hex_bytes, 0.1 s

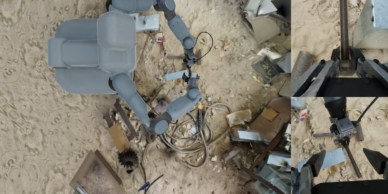R 312 1804 114, 3 82 57, 100 1 -6, 83. L 333 1969 167, 16 81 -56, -96 0 -27, 20. Camera 2022, -2 100 -4, 100 2 0

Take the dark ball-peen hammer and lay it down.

8008008008008008002BB7CA80986A800800800F72
